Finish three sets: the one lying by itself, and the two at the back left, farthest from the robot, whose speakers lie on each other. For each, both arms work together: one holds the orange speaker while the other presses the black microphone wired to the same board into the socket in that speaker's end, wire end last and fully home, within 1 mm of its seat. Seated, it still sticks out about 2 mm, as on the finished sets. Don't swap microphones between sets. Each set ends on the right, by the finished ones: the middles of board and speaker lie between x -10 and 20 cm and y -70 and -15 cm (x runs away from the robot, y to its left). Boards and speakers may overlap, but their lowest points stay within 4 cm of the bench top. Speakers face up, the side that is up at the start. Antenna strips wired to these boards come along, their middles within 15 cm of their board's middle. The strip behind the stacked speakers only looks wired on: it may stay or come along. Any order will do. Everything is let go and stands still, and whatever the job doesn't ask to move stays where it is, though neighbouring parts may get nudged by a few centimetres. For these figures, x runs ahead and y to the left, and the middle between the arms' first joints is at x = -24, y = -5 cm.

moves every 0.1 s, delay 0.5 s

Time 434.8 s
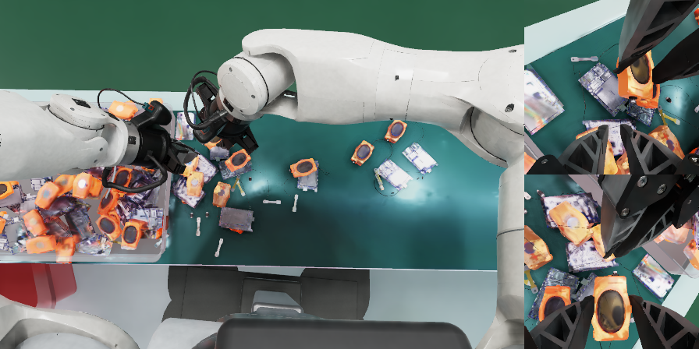C576 R479668311465594494438481576032e574587288 L467677304556582516568466436011e413553265

R564496477498502498500
R564499477
R564500476e558506461 L505500499501497501507
R564500476e555508454 L510500497501494503507
R562500475 L526499492501487506500
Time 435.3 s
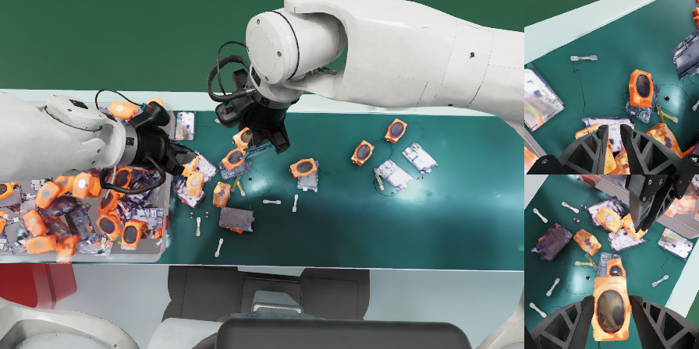C576 R498655304473595487450498587032e587581284 L467677304556582516568466435011e413552264

R563500476 L538499489502481509500
R564500476 L550502481502477510500
R563500477 L553506478502473512500e533531545
R563500477 L547514478502474512500e548543553
R563500477 L539520481501475511500
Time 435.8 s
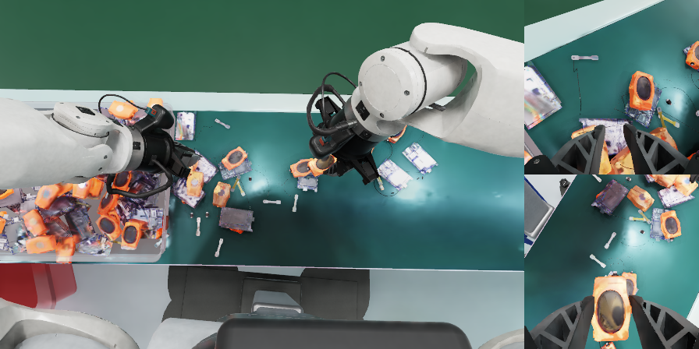C576 R531654291474596486451499587032e615581263 L469677304550584522575470441018e414553265

R563500477 L526522487500482508500
R563500477 L516520496501488506500
R558505480 L506514499501493504500e532509511
R554509484e494487460 L503508500e521498505
R542522486e496483477 L499502503
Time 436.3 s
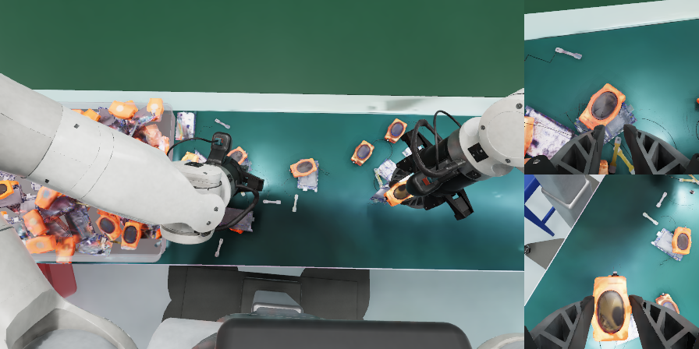C576 R567654277474596486451500587032e631582226 L491682296510589545599495487018e432564282

R533532487 L500500502
R521539490
R515543494 Le509493501
R505540502 Le510491501
R499535508 L499500503
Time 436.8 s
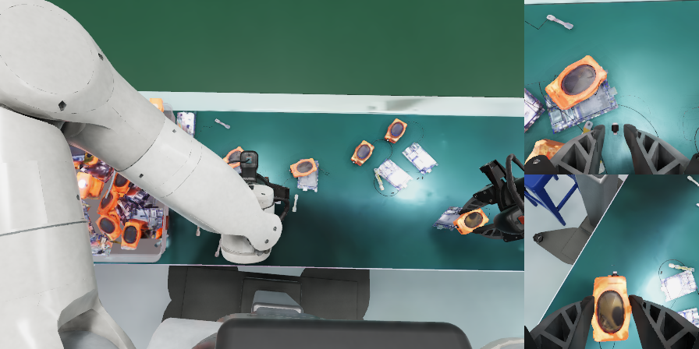C576 R594659267474596487451498587032e631581202 L495688294501588547600500498018e449573290

R492528517 L499500501
R489525521
R489519519
R492515514
R496510509
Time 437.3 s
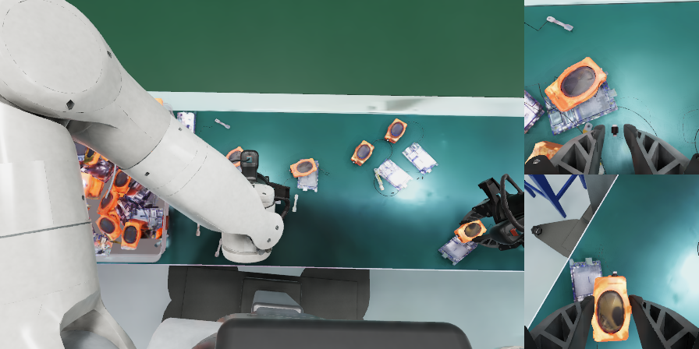C576 R600678267474596487451499587032e631580207 L495687295501588547600500498018e451571290

R498506504 Le506496500
R500503501499500500514 Le505496500
R501502500499500500511
R502501499500500499507
R501501499
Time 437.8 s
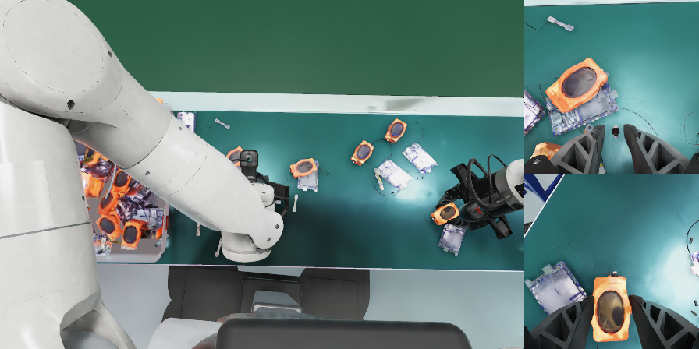C576 R595687276474596486451499587032e632584220 L495687295500588547600500498018e451571290

hold
R501501499
hold
hold
hold
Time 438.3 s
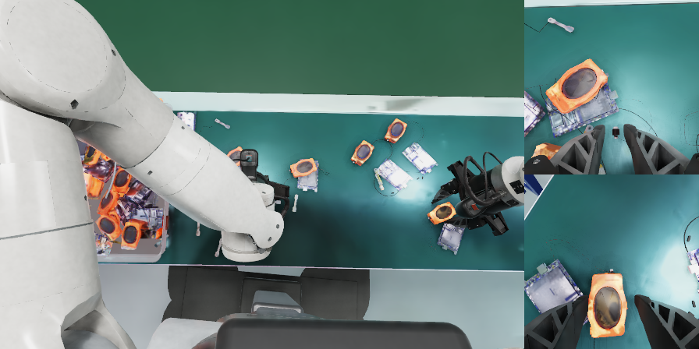C576 R595687276474596486451499587043e632584222 L495687295500588547600500498018e452570290

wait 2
R499495500
R497490500499501501500
R483483506499502503511
R472479511499502504511
R453482516499502506506
R441487520498503508500
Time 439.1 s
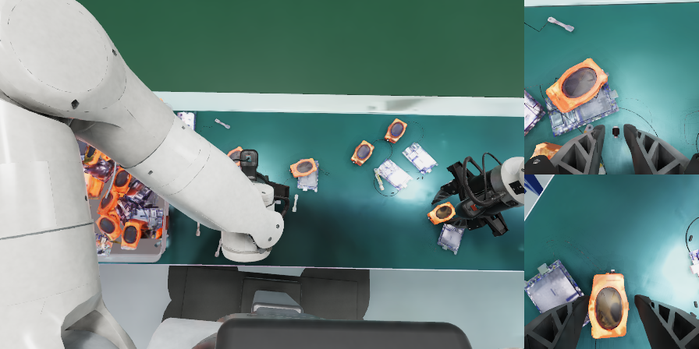C576 R595687276475596485451501587043e632584222 L495687295500588547600500498018e452570290

R433493520497503509500
R434497521497504509500
R433498520496504509500
R434499520496505509500e481523538
R435500520497505509500e478527534
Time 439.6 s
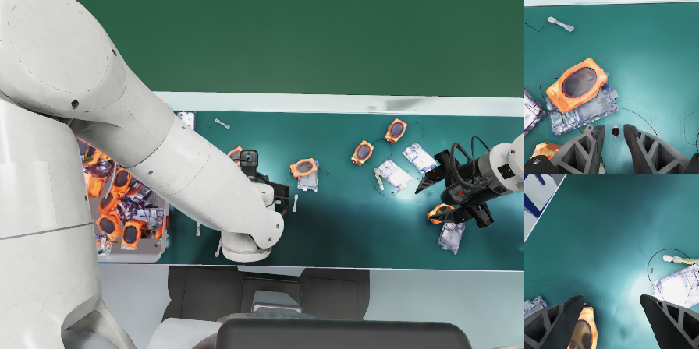C576 R577680281465592483456500590053e631586229 L495687295500588547600500498018e452570290

R435501518496505510500
R445502515496504508500
R455504514497504507500
R471503510498503505500
R483502506499502503500
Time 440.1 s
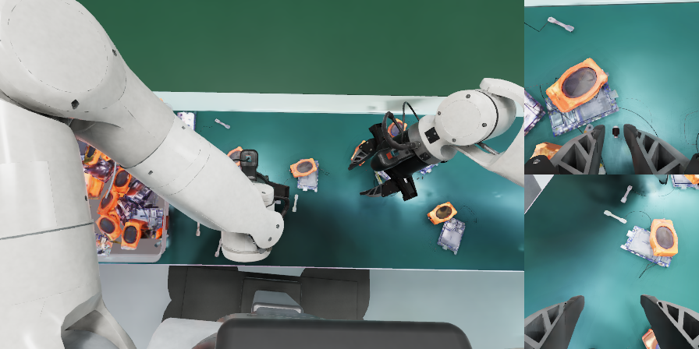C576 R543679293449584482465499594053e624593250 L495687295500588547600500498018e452570290

R493501504e497508500
R497499502e499506499
R499499501
hold
hold
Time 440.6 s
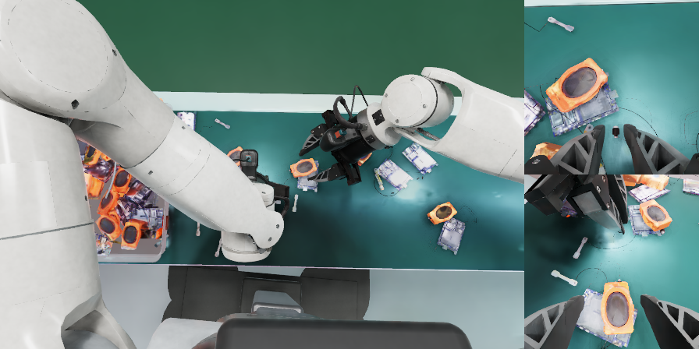C576 R524681298440577481470500595053e615601260 L495687295500588547600500498018e452570290

R499498501
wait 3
R499504500500499500500
R499508501500498500500
R500514500500498500500
R501519499500498500500
R501515499
R500509499
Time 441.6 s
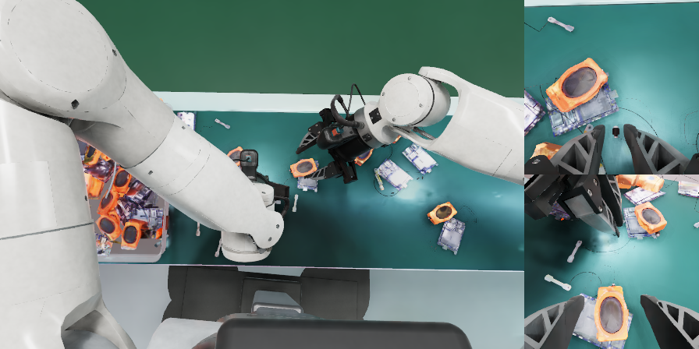C576 R523681299439577481471500596053e615603260 L495687295500588547600500498018e452570290

R500504500500500500466
R500503499499500500466
R500502499499500500479
R500502498500500500489
R500502498500500500489
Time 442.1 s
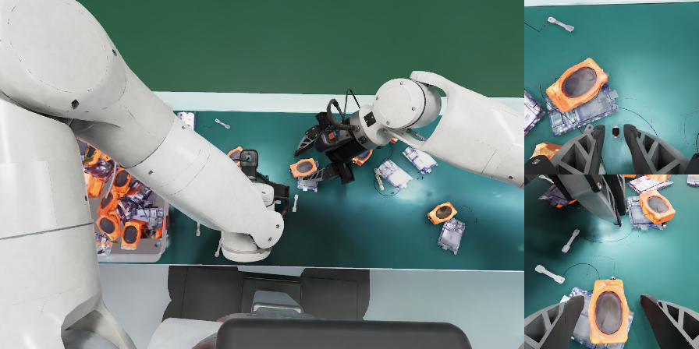C576 R522686300439577480468500595053e612605262 L495687295500588547600500498018e452570290

R500501498500500500489
R501496498
R502491498500498500490
R504477499500497500490
R504464499500496500490
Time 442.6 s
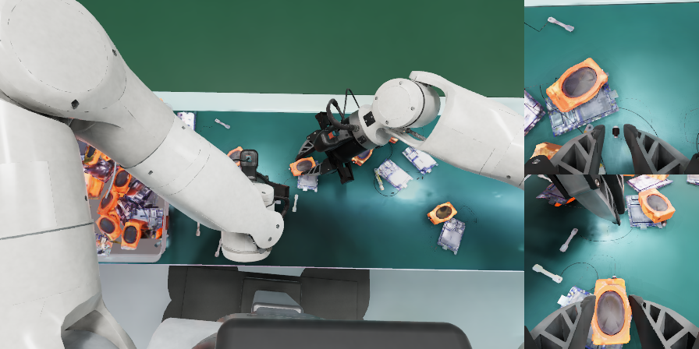C576 R522687300439576480468500595032e612605262 L495687295500588547600500498018e452570290

R505453500501495500490
R507448499501493500490e509487495
R516452494501493500490e514488488
R523458489502494501490
R536471480501495501490
R545480474501496501490
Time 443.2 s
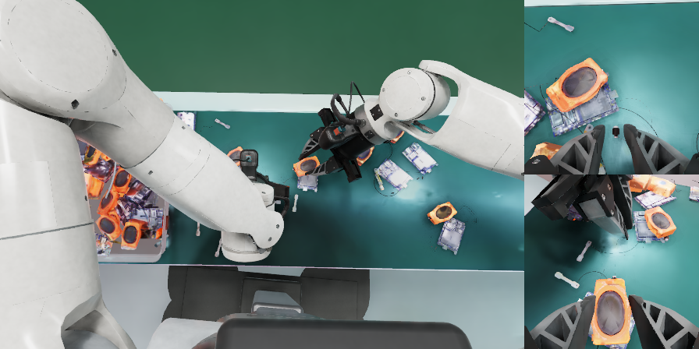C576 R524677298440576475463501593032e615602261 L495687295500588547600500498018e452570290

R552490469
R553494468
R554498466
R554500465
R549506468
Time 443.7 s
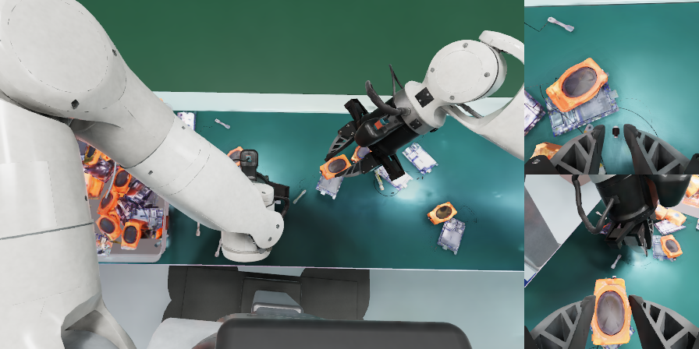C576 R539657288443576469452500588032e624593248 L495687295500588547600500498018e452570290

R544511472
R533523478
R526532483
R516537489
R512539495
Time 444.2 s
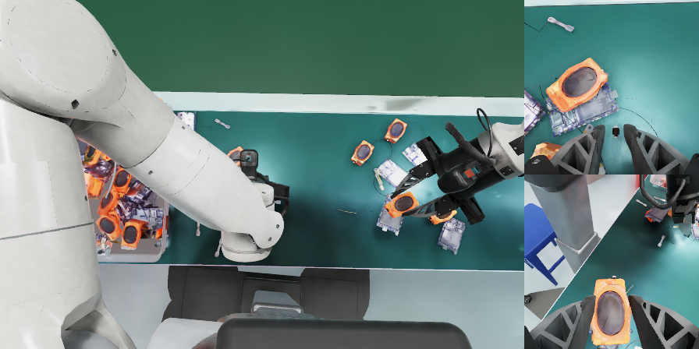C576 R563656273443576469451499587032e632585226 L495687295500588547600500498018e452570290

R502535504
R496531511
R490525518
R488521522
R489516520
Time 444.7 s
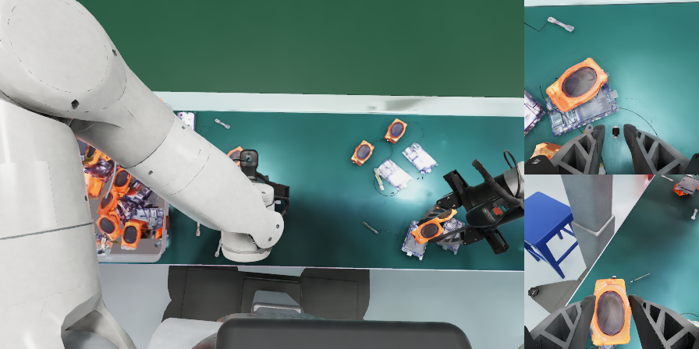C576 R577672264443577469452499587032e632583219 L495687295500588547600500498018e452570290

R492513515
R496509509e496513507
R498505505e498510502
R499502503500500500514
R500501501500499499512
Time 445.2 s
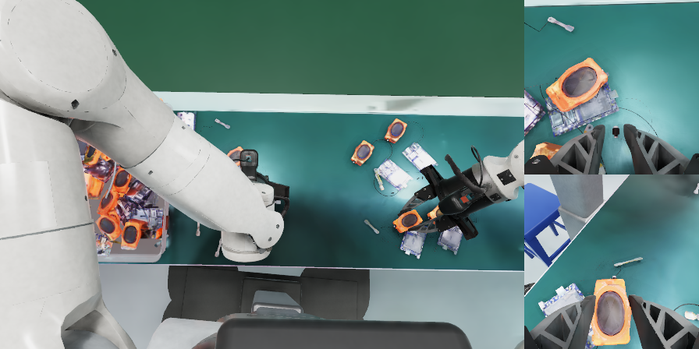C576 R573684271443576469452500587032e631589229 L495687295500588547600500498018e452570290

R501500501500500499508
hold
R500498501
R500498501
hold
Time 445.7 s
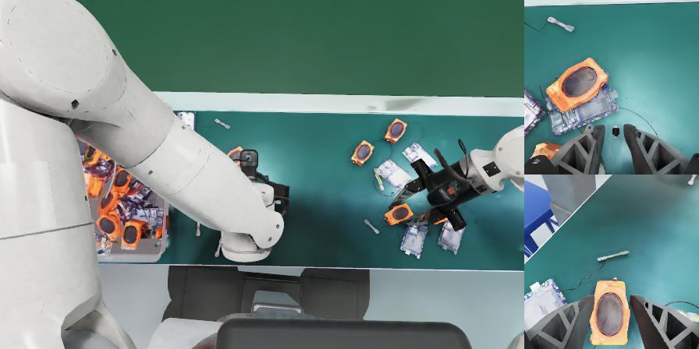C576 R571687275444576469451500587039e630594233 L495687295500588547600500498018e452570290

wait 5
R499496501 L500502500
R498492501 L500504500
R488485504501499501511 L500505500
R479481507501498500511 L501504500
R463482512500498500506 L501503500
R450484515500497501500
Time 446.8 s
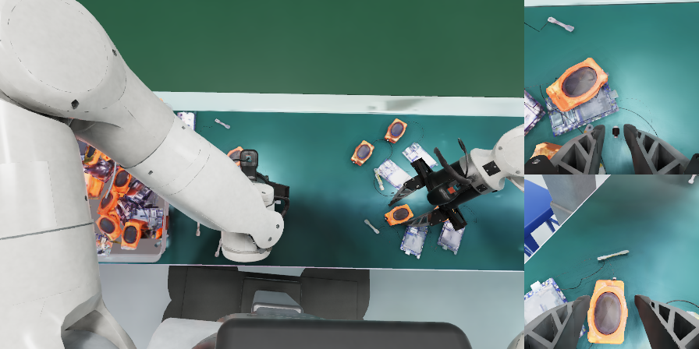C576 R571687275444577468452501587043e630594234 L495687295500588547600500498018e452570290

R442490517501496501500
R440495519501496501500
R438498519501496501500
R439500520501497501500e467527537
R439500520500497501500e462527536
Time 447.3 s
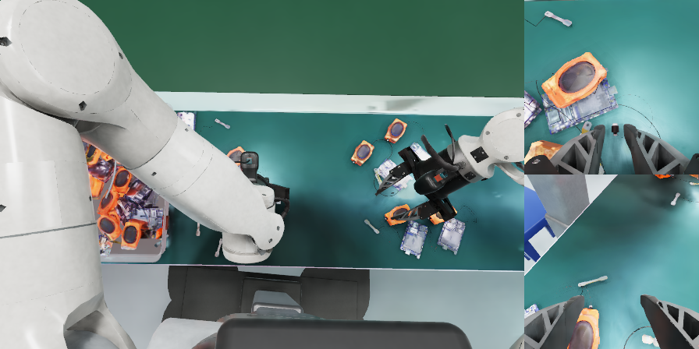C576 R558679280445577467450501587053e627596239 L495689294500588547600500498018e453571290

R439500518499497501500
R440501519500497500500
R441500520501497500500
R444502518
R446504517500497499500
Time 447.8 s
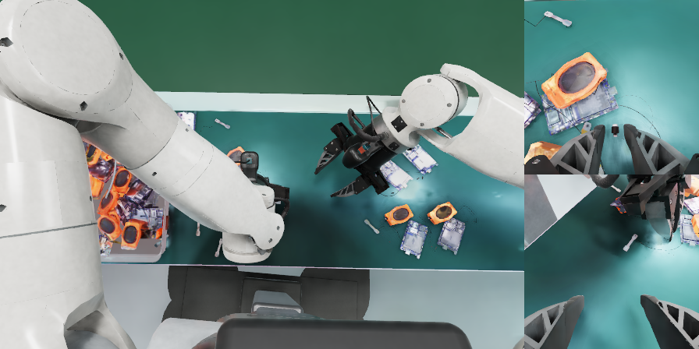C576 R527677291446576464445500583053e613607258 L495689294500588547600500498018e453571290

R456506514
R464506512500498500500
R478506508
R486505504
R495504502
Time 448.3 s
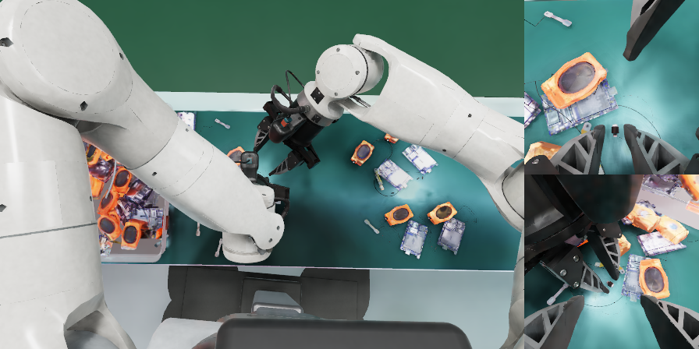C576 R500677300448576462441500581053e593613273 L495689294500588547600500498018e453571290

R499502500
hold
hold
R500506499
R499511499
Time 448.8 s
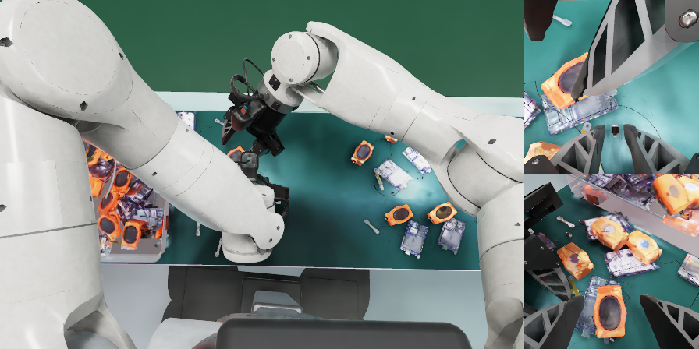C576 R486679305448576461440500580053e578614280 L495689294500588547600500498018e453571290

R498517498
R498521497
R499516498
R500510498
R499505499500499500472 L500500500500501500488
R499503498500499500472e498497502 L500500500500501500488
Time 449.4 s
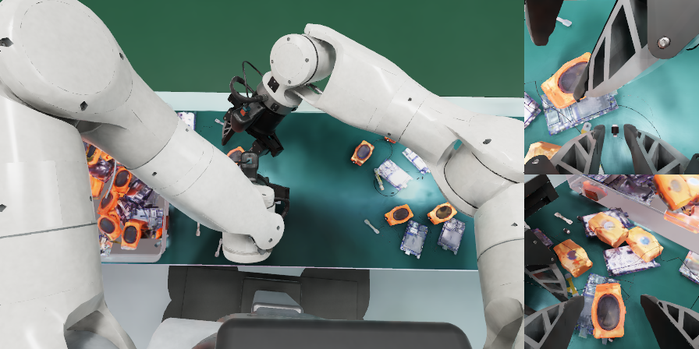C576 R486682305449576461439500579053e577615280 L495689294500588547600500498018e453571290

R499501499500499500484 L500500500500500500495
R500501500501500500494
R500501500500500500494
R500501499500500499494
R500500499500500500504 L500498500
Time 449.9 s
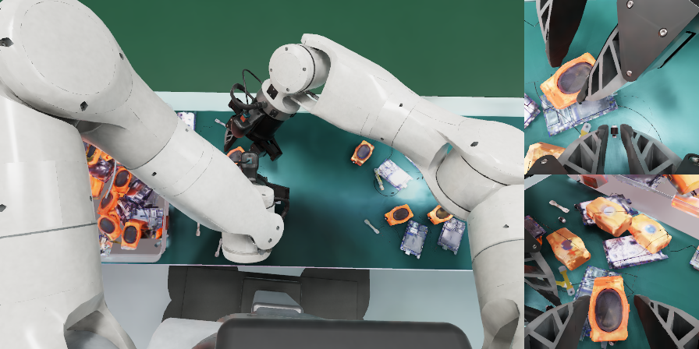C576 R486687305449576461439500579037e575617279 L495689294501588547600500498008e453571290

R500498499 L499496500
R504495499500503500500 L495493498500506500500
R508492498500506500500 L492492495500512500500
R511490497500508500500 L484491490500521500500
R512490495500508500500 L478491487499529500500
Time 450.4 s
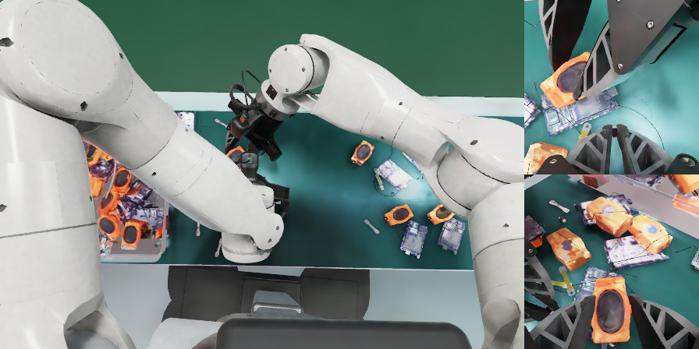C576 R486687305449577461439500579032e576616279 L495689295501588547600500498004e453571290

R511493495500507500500 L473492489499533502500e493462485
R509496496500506500500 L475493494500536501500e498464485
R504498498 L480494506500536501500
R500498499 L484495515500534502500
R499498500 L491495523502526501500
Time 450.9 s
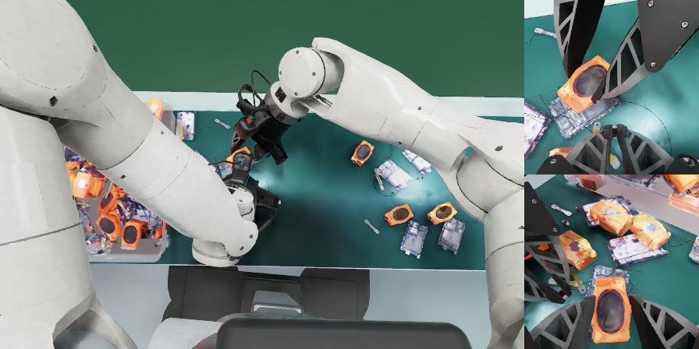C576 R490684304447577465446500584032e582616278 L492686293514588546596499473004e450563288

L495497522502519501500e499493496
L499498515501511501500e498497498
L500498510501503500500
L501499503
hold
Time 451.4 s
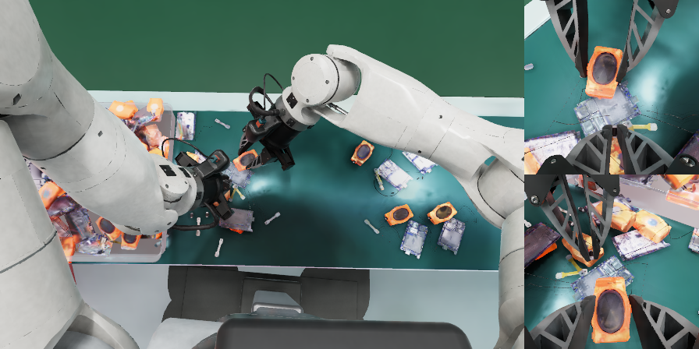C576 R493683302445577469451500587032e588616275 L484682295539588526557499418004e449547281

hold
hold
hold
hold
hold
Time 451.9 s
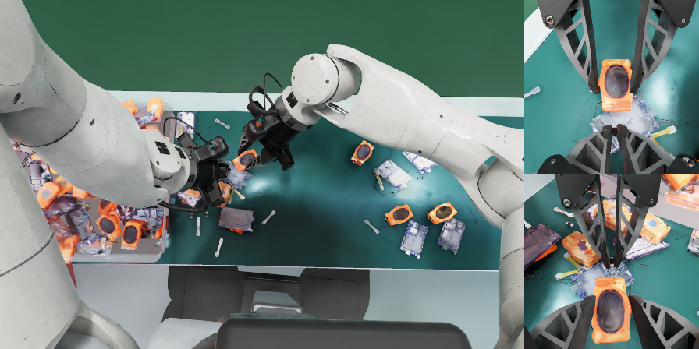C576 R493683302445577469452500587032e588615275 L484682298541588523549500413004e449546280

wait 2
L501500503
L503500505501501498500
L503501504
L502502502
L503501501
L504500502
L505500502
L504501502
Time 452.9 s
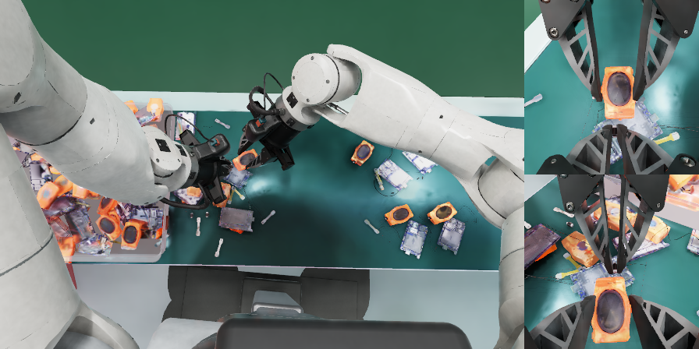C576 R493683302444577469452500588032e588615275 L485681300543587524548500412004e449546281

L504500502
L503500502
hold
hold
L501500501500500500508
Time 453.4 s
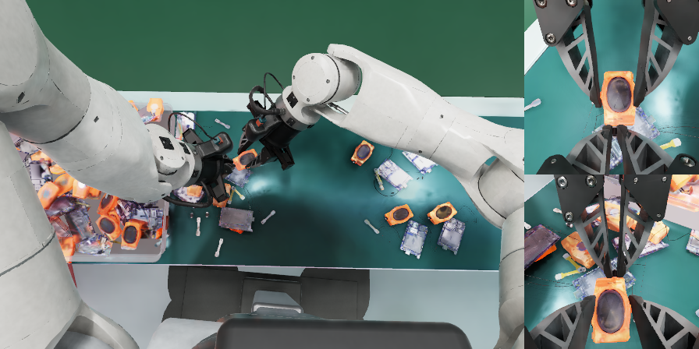C576 R493682302444577469452500588032e588615275 L487682301543587524548500412004e449547281

L501500500500500500508
L500500500500500500505
hold
L497499498
L494498496
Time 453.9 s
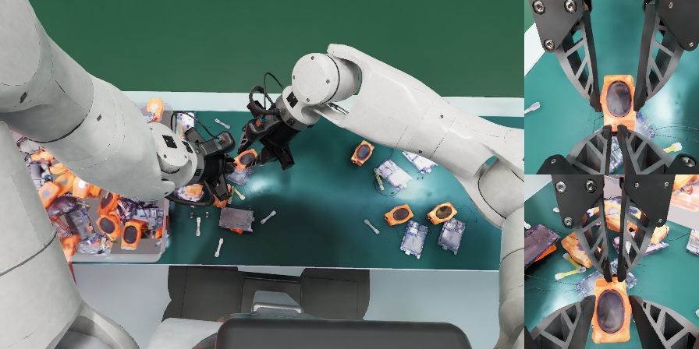C576 R493683302444577469452500588032e588615275 L487682301543587524548500412006e449547281

L492498495
L491499494
L494499495
L497500496
L499500497
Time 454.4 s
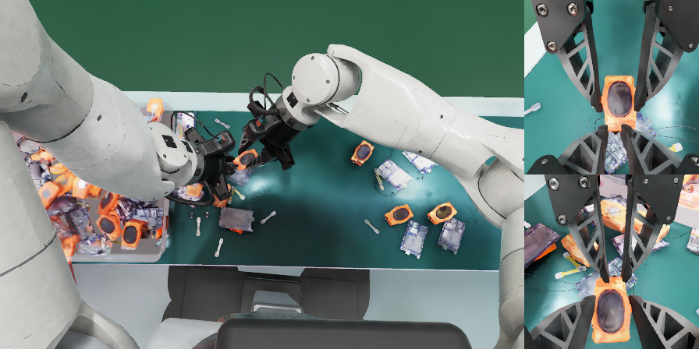C576 R493683302444577469452500588032e588615275 L487681301543587524548500412011e449547281

L499501497
L499501497
L498501497
L499501497
L499500498
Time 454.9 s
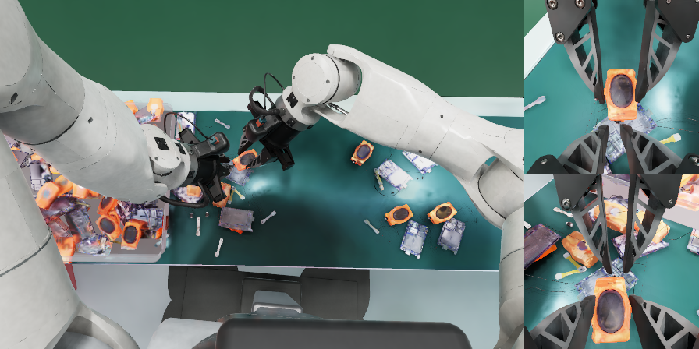C576 R493683302444577469452500588032e588615275 L485681300543587524548501412011e449546280

hold
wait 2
R500494499500500500490 L497499499500500500518
R501488498 L494497498500500500518
R503473498 L488493497500500500510
R505462497 L483489495
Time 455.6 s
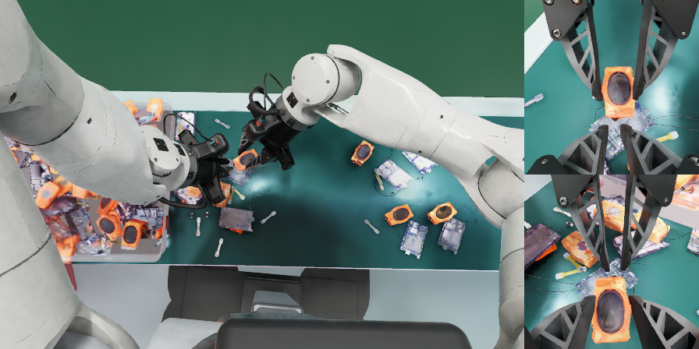C576 R493683302444577469452500588032e589615275 L484681300543587524548500412011e448545280

R510453494 L480488495
R516452492501500501490 L480488495
R530461488 L486492496
R542470485e540489477 L492495498
R554483479e546491465 L497497499
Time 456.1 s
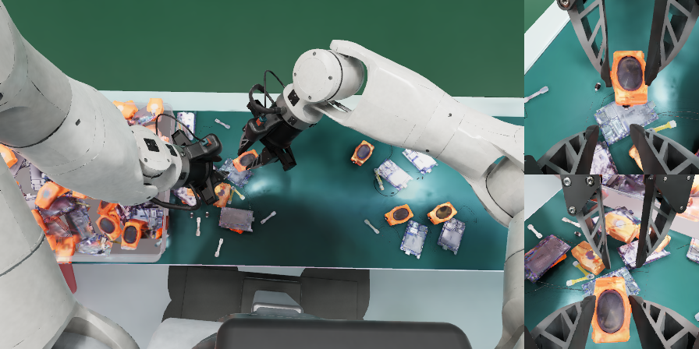C576 R493673300445577468451501587032e593612274 L479678298543587523548500412029e447543278

R559491475
R562497470
R560499469
R557503470
R555506472
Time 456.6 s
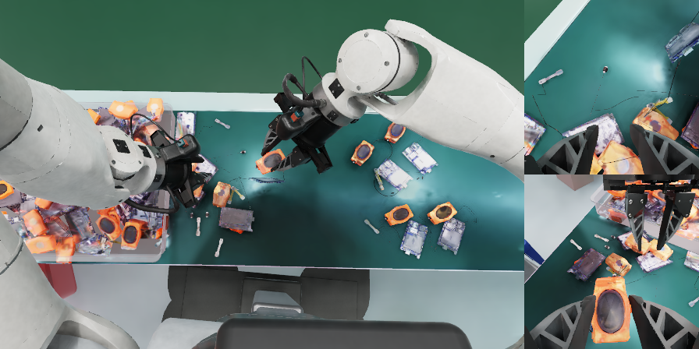C576 R510656292444577469451500587032e609604264 L473675297543587523548500412029e444539275

R544517477
R534526482
R523536486
R517542493
R507540501
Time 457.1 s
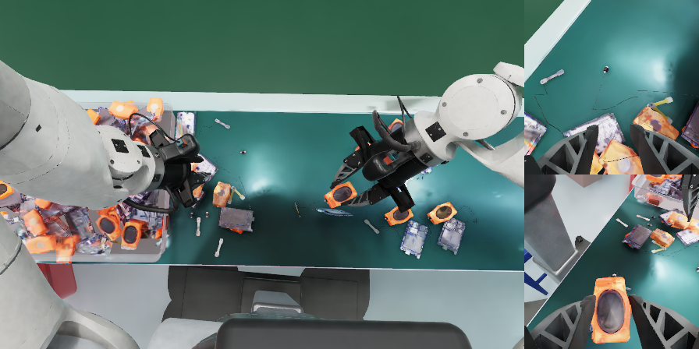C576 R540656275444577469451499587032e627596241 L473674297543587523548500412029e444539274

R500536509
R492529518
R488525524
R488519522e486526517
R491516518e488521512
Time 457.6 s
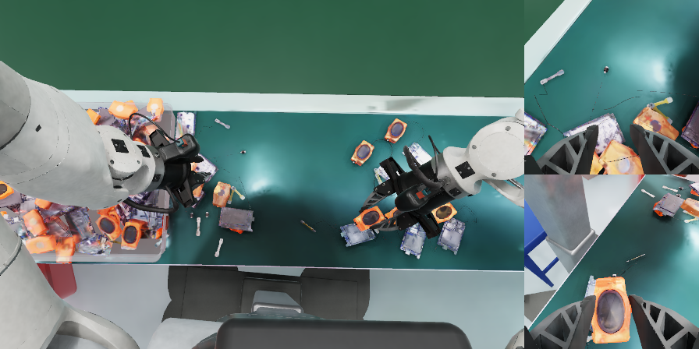C576 R551672270444577469451499587032e630593232 L473674297543587523548500412029e444539274

R494510512
R498506507
R501503503500501500514
R501501501500500500512
R501500501499500500508
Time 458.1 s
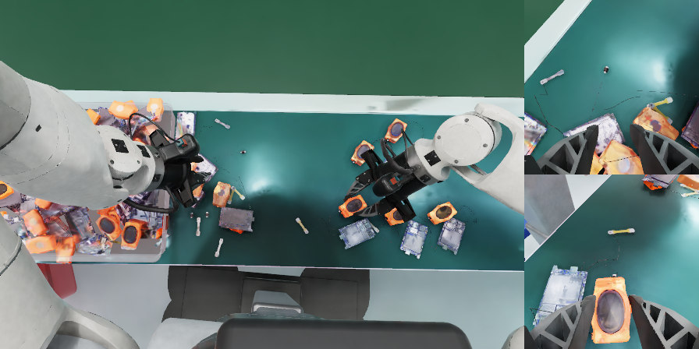C576 R546685280444577469451500587032e625604241 L473674297543587523548500412029e444539274

hold
hold
hold
R501496501
R501493501
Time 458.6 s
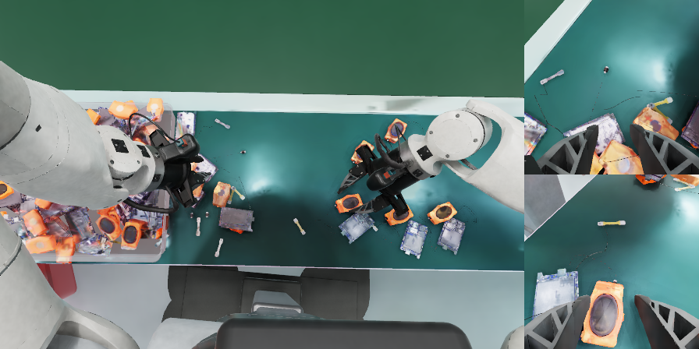C576 R545687281444576468451500587043e623606243 L473674297543587523548500412029e444539274

R504482500500500500511
R507472501501500500511
R510467503501501500506
R510466502
R509475502
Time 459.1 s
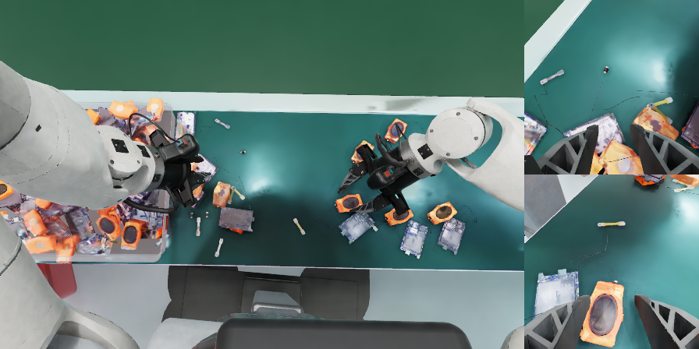C576 R545686281444576468451500587043e624606242 L473674297543587523548500412029e444539274

R507484502
R504492501
R501497501
hold
hold
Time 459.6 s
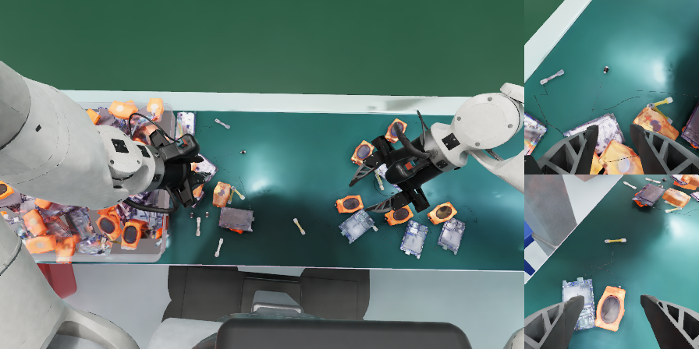C576 R549672281443576468452500587053e627600239 L473674297543587523548500412029e444539274

hold
hold
hold
hold
hold
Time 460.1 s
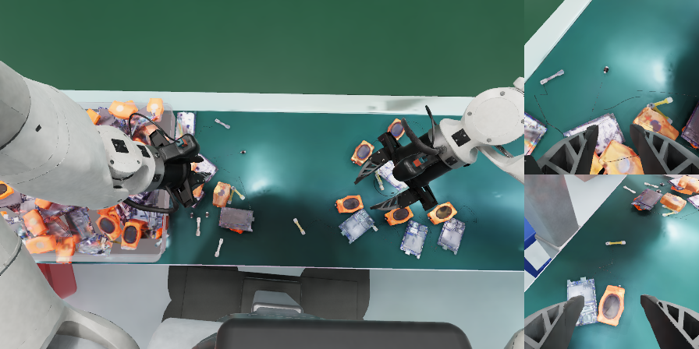C576 R550670281443576469451500587053e628598238 L473674297543587523548500412029e444539274

hold
hold
hold
hold
hold
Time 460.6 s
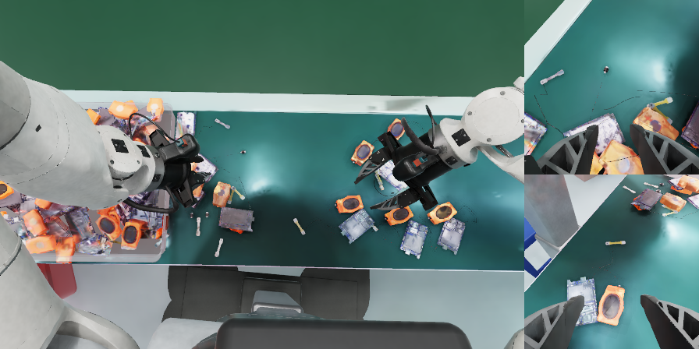C576 R551669282443576469452500588053e628598238 L473674297543587523548500412029e444539274

done
